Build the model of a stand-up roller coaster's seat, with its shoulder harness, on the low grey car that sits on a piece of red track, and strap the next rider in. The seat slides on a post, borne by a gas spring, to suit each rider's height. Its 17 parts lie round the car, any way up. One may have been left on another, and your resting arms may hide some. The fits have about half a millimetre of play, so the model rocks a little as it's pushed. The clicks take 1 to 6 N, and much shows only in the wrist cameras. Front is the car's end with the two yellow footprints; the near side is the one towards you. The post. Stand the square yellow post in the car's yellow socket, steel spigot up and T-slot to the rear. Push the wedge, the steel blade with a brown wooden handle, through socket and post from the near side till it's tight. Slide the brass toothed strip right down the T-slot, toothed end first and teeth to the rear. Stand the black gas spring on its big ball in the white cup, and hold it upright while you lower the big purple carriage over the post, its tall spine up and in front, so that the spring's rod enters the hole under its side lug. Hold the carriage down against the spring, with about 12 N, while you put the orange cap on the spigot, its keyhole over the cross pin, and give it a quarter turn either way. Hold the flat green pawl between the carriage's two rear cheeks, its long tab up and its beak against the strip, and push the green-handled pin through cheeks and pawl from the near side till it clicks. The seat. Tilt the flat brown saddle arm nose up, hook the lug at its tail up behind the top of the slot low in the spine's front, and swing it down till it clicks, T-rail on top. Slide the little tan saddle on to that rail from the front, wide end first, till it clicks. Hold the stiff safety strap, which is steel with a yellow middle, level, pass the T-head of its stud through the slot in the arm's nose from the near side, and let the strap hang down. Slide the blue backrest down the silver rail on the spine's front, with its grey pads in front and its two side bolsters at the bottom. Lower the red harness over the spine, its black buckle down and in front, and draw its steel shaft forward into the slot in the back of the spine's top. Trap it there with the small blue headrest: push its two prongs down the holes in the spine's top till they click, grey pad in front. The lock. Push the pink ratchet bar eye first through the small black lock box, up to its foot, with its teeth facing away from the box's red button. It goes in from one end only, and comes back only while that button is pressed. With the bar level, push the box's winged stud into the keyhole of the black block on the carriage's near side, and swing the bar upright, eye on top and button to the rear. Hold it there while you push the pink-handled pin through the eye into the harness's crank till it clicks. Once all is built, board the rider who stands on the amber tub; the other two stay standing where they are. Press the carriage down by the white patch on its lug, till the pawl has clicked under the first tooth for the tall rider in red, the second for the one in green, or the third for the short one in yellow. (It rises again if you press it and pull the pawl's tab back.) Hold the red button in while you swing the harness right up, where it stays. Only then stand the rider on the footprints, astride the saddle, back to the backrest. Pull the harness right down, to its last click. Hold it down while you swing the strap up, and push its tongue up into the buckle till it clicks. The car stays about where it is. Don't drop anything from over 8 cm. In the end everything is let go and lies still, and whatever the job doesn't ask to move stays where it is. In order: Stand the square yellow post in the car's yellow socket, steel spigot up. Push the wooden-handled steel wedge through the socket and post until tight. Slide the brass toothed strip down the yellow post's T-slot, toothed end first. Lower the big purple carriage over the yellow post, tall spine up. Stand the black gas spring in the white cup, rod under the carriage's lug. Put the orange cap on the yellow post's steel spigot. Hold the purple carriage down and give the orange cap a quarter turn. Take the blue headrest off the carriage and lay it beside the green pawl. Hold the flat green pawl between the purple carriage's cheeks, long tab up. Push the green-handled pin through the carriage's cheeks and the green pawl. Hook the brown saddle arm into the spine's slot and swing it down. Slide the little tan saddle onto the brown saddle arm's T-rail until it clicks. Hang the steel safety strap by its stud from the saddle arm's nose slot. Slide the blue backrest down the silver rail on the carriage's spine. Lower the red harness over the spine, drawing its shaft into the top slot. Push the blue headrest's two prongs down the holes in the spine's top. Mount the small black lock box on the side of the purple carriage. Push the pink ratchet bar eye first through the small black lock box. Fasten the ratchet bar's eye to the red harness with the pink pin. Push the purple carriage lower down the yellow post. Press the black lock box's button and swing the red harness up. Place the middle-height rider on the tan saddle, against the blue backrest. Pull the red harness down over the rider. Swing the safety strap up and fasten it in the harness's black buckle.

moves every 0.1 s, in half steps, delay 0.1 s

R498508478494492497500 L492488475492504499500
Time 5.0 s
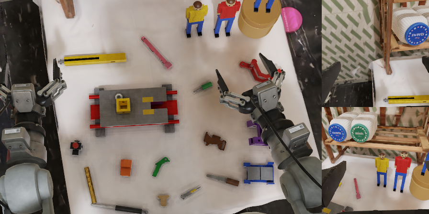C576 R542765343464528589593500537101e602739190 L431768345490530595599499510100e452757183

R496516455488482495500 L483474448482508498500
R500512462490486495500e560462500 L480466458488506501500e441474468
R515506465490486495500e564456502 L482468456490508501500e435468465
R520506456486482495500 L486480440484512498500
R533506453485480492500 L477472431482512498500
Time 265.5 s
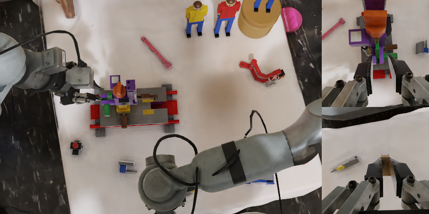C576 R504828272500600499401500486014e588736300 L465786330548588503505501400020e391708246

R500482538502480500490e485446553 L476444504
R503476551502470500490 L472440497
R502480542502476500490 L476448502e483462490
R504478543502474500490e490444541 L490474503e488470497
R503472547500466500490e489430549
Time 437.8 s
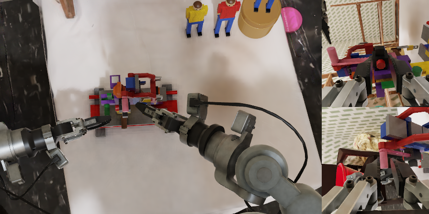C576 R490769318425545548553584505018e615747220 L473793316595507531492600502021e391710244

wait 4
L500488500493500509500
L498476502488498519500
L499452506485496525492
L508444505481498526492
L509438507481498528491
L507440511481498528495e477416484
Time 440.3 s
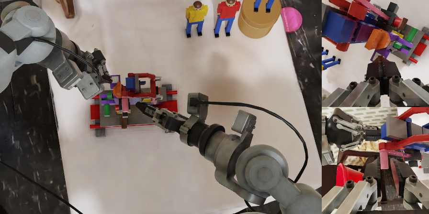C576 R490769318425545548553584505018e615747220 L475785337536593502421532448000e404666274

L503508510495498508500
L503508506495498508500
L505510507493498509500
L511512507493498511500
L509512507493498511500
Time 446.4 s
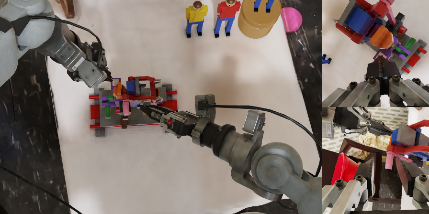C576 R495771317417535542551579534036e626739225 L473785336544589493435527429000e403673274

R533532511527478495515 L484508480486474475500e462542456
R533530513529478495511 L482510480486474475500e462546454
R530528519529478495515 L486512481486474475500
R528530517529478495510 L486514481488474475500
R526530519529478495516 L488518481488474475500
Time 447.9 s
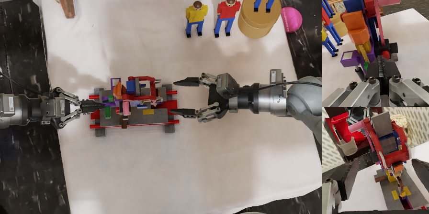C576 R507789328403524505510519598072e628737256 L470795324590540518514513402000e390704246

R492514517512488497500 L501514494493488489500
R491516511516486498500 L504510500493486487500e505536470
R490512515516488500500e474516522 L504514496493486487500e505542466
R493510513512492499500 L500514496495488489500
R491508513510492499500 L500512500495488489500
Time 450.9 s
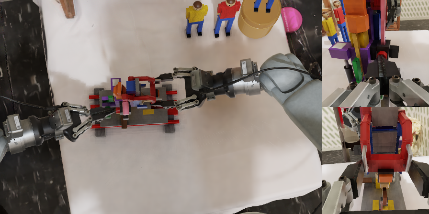C576 R495796332403524494493498600055e613745267 L475800323591526532533500406000e394722233

R500500500500500500460 L508498497
L508498497
L508498497
L506498499
L504498498
L504498498
L504500498
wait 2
R510486501501500490490
R520474500502500480490
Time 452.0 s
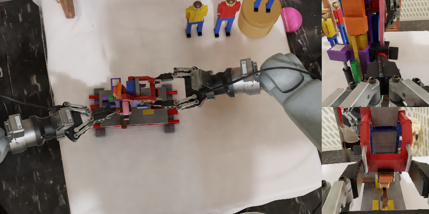C576 R495796332404527494493499600055e615744268 L476799323591526531532500405000e394722233

R522460500504500476490
R520452500503500474490
R512446499503500474490
R506440501507498475490
R496438500507498475490
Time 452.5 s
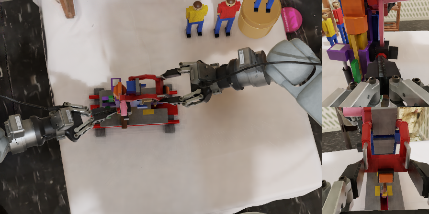C576 R500789332412548495494500600055e623736270 L476799323591526531532500405000e394722233

R488438499505498474490
R476438498504498476490
R470438497506498477490
R460442496506498477490
R452442495506496477490
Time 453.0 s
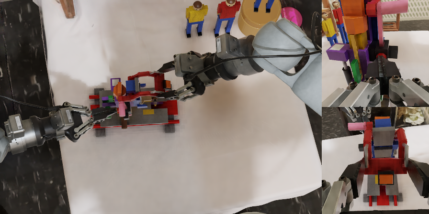C576 R498779332431572497496500600055e624726282 L476800323591526531533500405000e394722233

R448448493504496482490
R452460493503496486490
R480490496504496480490e499334610
R488494497504496484490e484378577
R488494497503498488490
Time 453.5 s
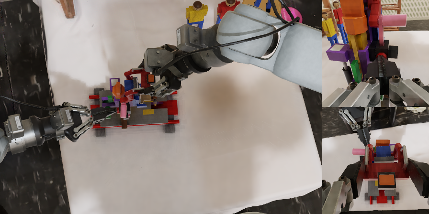C576 R490771332442581498494499600055e620704303 L476800323591526532533500405000e394722233

R484494496503498492490
R480494496503496492490
R478494496503498492490e466434539
R480496496501498492490e462434536
R486498495
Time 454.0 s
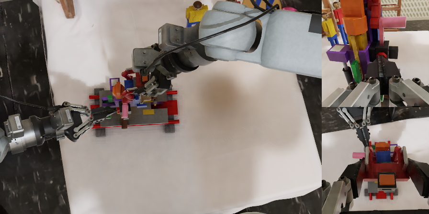C576 R487770332449586498494498600055e615689312 L476799323591526532533501405000e394722233

R492498497
R494498495
R494498495
R494498495
R494498495
R494498497
R494498497
R494498495
R494498495
R494498497
R494498497
R494498495
R494498495 L486498497
R494498497 L472498495
R498498500 L455494491
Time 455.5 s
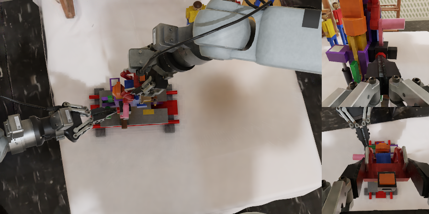C576 R486770331449586498493498600055e612684314 L476799322592525530531500405000e394722232

R504502502e493460507 L440494492
R504502504e489452509 L448498497e495500473
R506502505500500496527 L470502503e500506480
R504502502500502498527 L485502505
R504502502500502498523 L488504503
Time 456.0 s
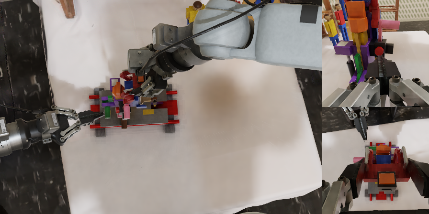C576 R485770331448586498493498600073e611679315 L469797321592525531531501405000e393722230

R506502503500502498508 L488504503
R506502503 L488502503
R504502500 L492500503
L494500501
hold
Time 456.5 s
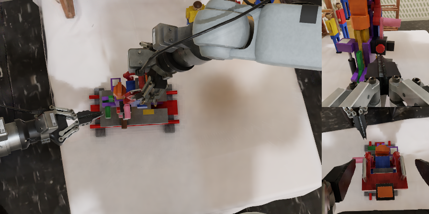C576 R486770331449586498494498600080e611679315 L468798321592526531532500405000e393721229

R510486501
R516476502
R514470503
R508478501e500452500
R506482501e496444502 Le505514488
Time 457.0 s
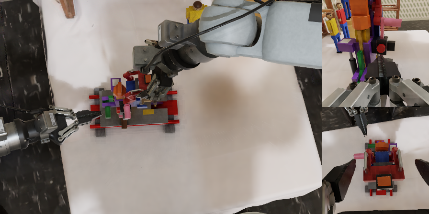C576 R488766331448586498495500600080e613676314 L468798321591526531532500405000e393722229

R512486503 Le507516487
R510486503 L502498502
R508486501e498464498
R508488501e494456497
R508488503
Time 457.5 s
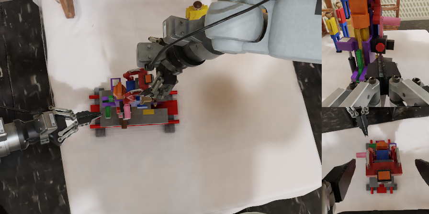C576 R491763332449586498494499600080e613667313 L468798321591526531532500405000e394723228

R504492500
R500496500 Le505510492
Le505510492
hold
hold
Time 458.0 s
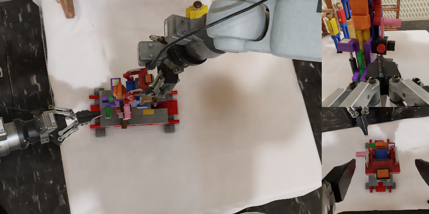C576 R491762332449586498494498600080e615665312 L468798321591526531532500405000e394724227

hold
R516506502504510502500
R532510503505522507500
R549514511505530509500
R556516522505534509500e557506455
R535510515504520504500e527488474
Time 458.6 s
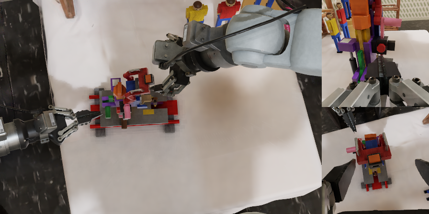C576 R500764337445583514515494599080e623668306 L468798321591526531532500405000e394724227

R536508518504520504500
R547504537509530509500
R540508522504522504500
R535510515502520504494
R545506535507530509494e529510469
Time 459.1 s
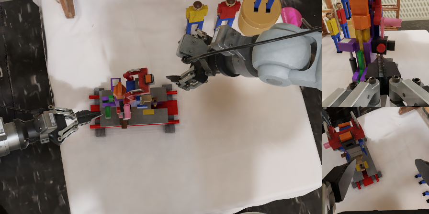C576 R509765343446579528534490594079e632669298 L468798321591526531532500405000e394724227

R536508524505522507500
R536512518504520504500
R544504539507530509500
R538508524504522504500
R536510520504522504500
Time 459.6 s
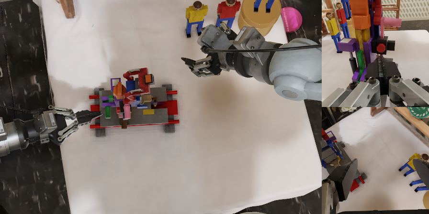C576 R520767352450574544555488583075e637672292 L468798321591526531532500405000e394724227

R547506535507530509500
R536510522503522506500
R536512520504522504500
R547508535507530507500
R536508524504520504500
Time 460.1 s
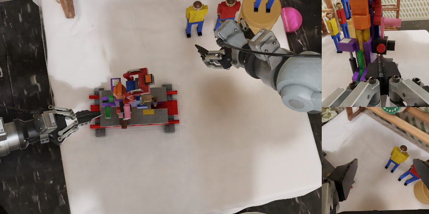C576 R530767360458568560574487566075e640675288 L468798321591526531532500405000e394724227

R536510524504520504500
R548508539507532509500
R538510526504522504500e505520492
R536510524504520504500e503520494
R548504539507530509500
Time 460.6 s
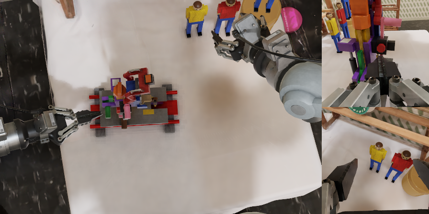C576 R539769367467563570586489550075e640678287 L468798321591526531532500405000e394724227

R538510526506522505500
R535508528506522505500
R548506539507532509500
R535508528504522504500
R536508526506520505500
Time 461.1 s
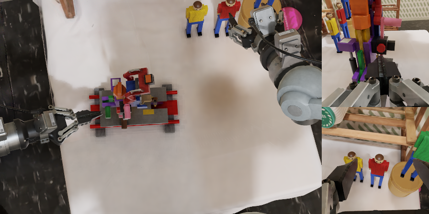C576 R550771375482558579596492528075e639680289 L468798321591526531532500405000e394724227

R547506537507528507500
R538510526504522504500
R528506523504518504500e493520507
R532504523506520505500e493522505
R532508523506520505500
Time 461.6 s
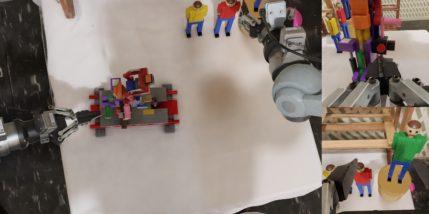C576 R560772382495553584600496508075e637683292 L468798321591526531532500405000e394724227

R524508518504516504500
R513504511502508502500
R511502509502506502500
R513502509502508502500
R515504510502510502500
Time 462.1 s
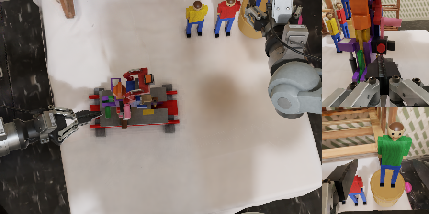C576 R564773385502551586600498499075e635686293 L468798321591526531532500405000e394724227

R513502509502508502500
R513504507502508502500
R513504509502508502500
R507504507
R504500502
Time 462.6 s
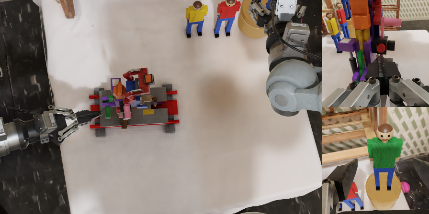C576 R567773387506550586600500493075e634687295 L468798321591526531532500405000e394724227

hold
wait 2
R502512518
R502524536498502498500
R504526543
R502520538
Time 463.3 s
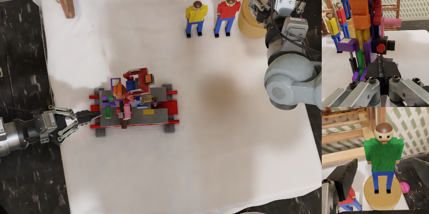C576 R567777392507551586600500492075e632688297 L468798321591526531532500405000e394724227

R505516527
R504512519
R501506508500500500460
R500502502500498500460
R500502500500498500460
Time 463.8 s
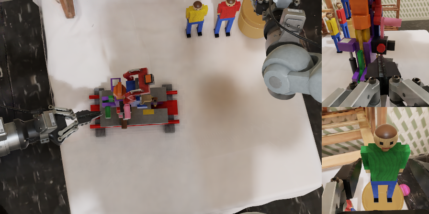C576 R568779396507551586600500492054e630689299 L468798321591526531532500405000e394724227

R500502500500500498460
R500502500500500498460
R500500500500500500460
R500480500
R500458500
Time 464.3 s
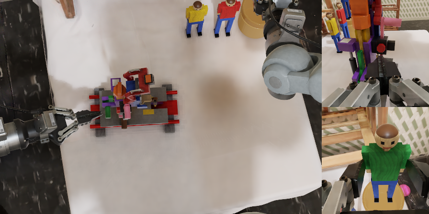C576 R568779396507551586600499492054e631689298 L468798321591526531532500405000e394724227

R498444504
R495442506e518490480
R496464504e514498485
R498484502
hold
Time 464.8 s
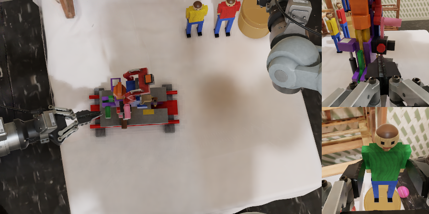C576 R568769396507551586600499492054e634686295 L468798321591526531532500405000e394724226

hold
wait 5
R490502481502488500490 L504490498495492493520
R480506462506476503490 L506480497491486485520
R474520439506470505490 L514478485486482479537
R469524431506466505490 L520480480484478476525
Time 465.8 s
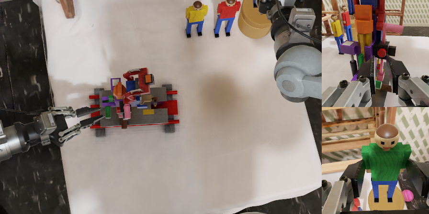C576 R564769391494547588600501507054e637686290 L469795321590520538540492409024e394725223

R480518454502478502490 L518490482491486485515
R482518456502480502490 L522494480489488485527e506512462
R465514448506470503490 L522492484486480479524e509516455
R484520456502480502490 L518496482492486483517
R482520458502478502490 L522502480489486485525
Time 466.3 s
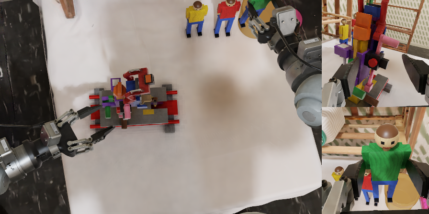C576 R558773378474544586596502529054e643685283 L473794316586511549550475417061e395727214

R465514450504468502490 L523496488488480479521
R484518462500480500490 L524500480491488485515
R484518462502480500490 L522506482489486485523
R463514452504468500490 L523502488486480479519
R482520462500480498490 L524504482489488485514e519520466
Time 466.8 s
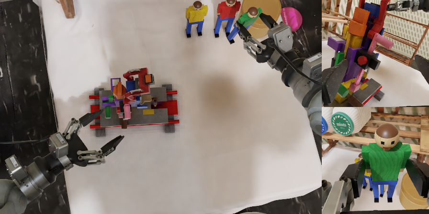C576 R548775367451540578585502553054e645684279 L477794314578504562558459429096e397729207

R481518468502480500490e505508488 L525506486491488485500e526526464
R462516454504468500490e503512490 L520506496488478479500
R481516468502480500490 L521506490490486483500
R479514472500480500490 L525508490490486483500
R460516458500468498490 L518512502488478479500
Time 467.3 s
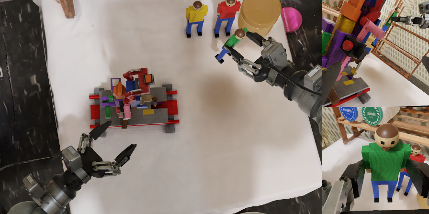C576 R542779358437539567573501569054e645685278 L481797312570500572560446441100e403735200

R473512471500478498490 L523510492491488485500
R473514473500480498490 L522514498489488485500e537528472
R456516461500468498490 L515516512486478481500e548536467
R469512473500478498490 L516512504490484483500
R472512479502480498490 L510510501493490487500
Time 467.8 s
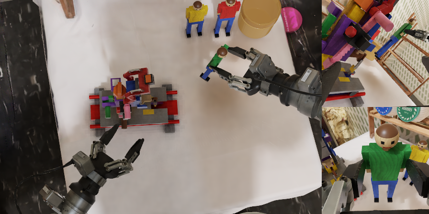C576 R532782349424540551555499584054e644687280 L488801312559497581557431456100e411741195

R455518463500468496490 L503510514493486487500
R464512474500476498490 L507510509495490491500
R466510483500478498490e491516513 L504504500e520510484
R453516469498470496490e484522521 L494502501e514506483
R462510480498480498490 L496502502
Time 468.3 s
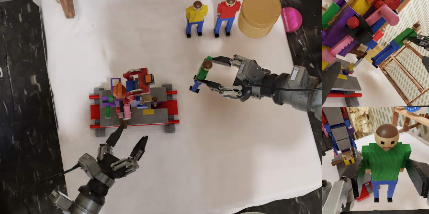C576 R522786341415543530533498595054e640689285 L488802314554497584556427461100e415744193

R461510484498478496490
R452516475499470494490
R459506486500478496490
R467504493500484496490
R469508491498482496490 Le511504487
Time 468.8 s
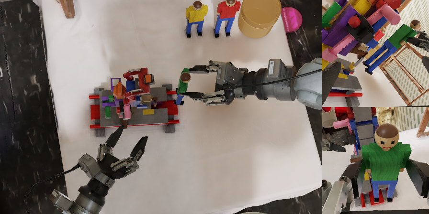C576 R514790336413547514515499599054e635693292 L488802314554497584556427462100e416745192

R461504490498480498490 Le514504485
R472504497500484498490
R484502502500492498490
R486502501500494498490
R484502498500492498490e491512507
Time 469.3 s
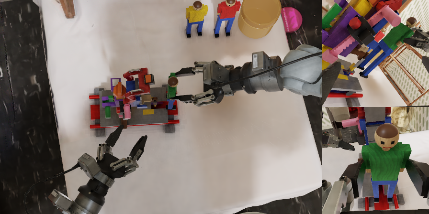C576 R507791334413549502503500600054e630695297 L488802314553497584556427462100e417745191

R482502498500492500490e489512509
R484502498498494500490
R486504495498492500490
R484502496498492498490 Le511504489
R490500501 Le511504489
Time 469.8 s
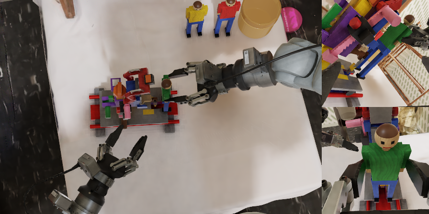C576 R503792333414550496495500600054e628696299 L488802314554497584556427461100e418745190

R496498502
hold
hold
hold
hold
hold
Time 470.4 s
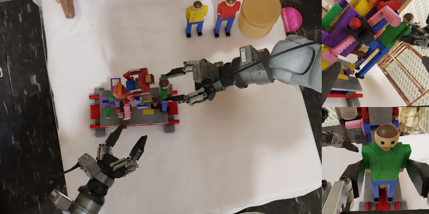C576 R503791333414550495495500600054e627696300 L488802314553497584556427462100e419746189

hold
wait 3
R492502497502498502490
R486504497
R479504494
R476504496
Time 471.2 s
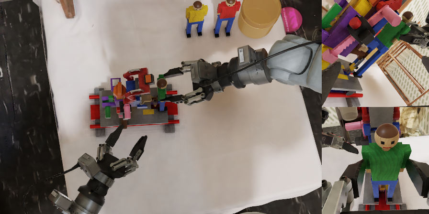C576 R501791333413549495494500600054e626697301 L488802314554497584556427462100e419746189

R474504495
R474504495
R480502496
R484500498
R486502499
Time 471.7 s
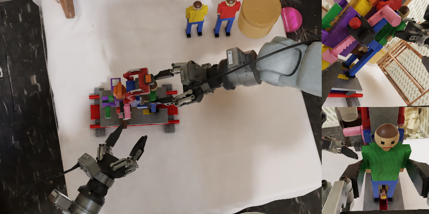C576 R495792332413550495494500600054e623698303 L488802314554497584556427462100e419746189

R484502498
R484502498
R484502500
R490502501
R496502502
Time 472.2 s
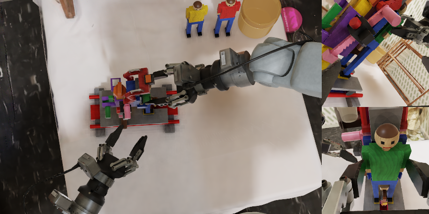C576 R492793332413549495493500600054e621699305 L488802314554497584556427462100e419746189

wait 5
R500502500
R502504498
R502504498
R500504498500502500490
hold
